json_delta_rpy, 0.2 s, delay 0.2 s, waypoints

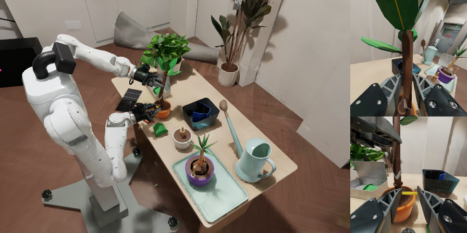R 424 52 117, 97 20 -13, 20 -98 -1, 33. L 490 105 223, 67 -69 -26, -64 -72 26, 20. Camera 83 -829 1082, 31 59 -74, 89 -46 0

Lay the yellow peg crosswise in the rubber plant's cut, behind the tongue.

{"right": {"position": {"x": 5.6, "y": 23.5, "z": 4.8}, "rotation": {"roll": 0.9, "pitch": -6.3, "yaw": -0.1}, "grip": 0.26}, "left": {"position": {"x": 0.1, "y": 0.1, "z": 0.0}, "rotation": {"roll": 0.2, "pitch": -0.2, "yaw": 0.1}, "grip": 0.06}}
